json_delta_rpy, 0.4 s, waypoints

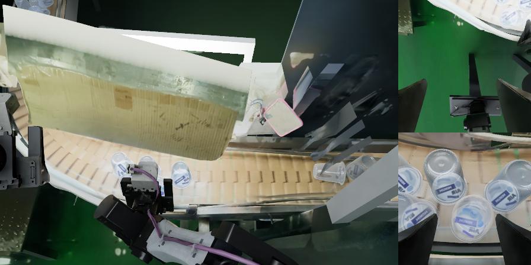R 331 56 68, 90 -12 -41, -12 -99 3, 72. L 274 273 311, 46 2 -89, 0 -100 -2, 87. Camera 45 -46 811, 52 -4 -86, -7 -100 0

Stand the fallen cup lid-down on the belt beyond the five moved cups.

{"right": {"position": {"x": -32.2, "y": -12.1, "z": 61.0}, "rotation": {"roll": 0.1, "pitch": -3.8, "yaw": -0.2}, "grip": 0.82}, "left": {"position": {"x": 0.0, "y": 0.1, "z": 0.3}, "rotation": {"roll": 0.0, "pitch": -0.1, "yaw": 0.0}}}
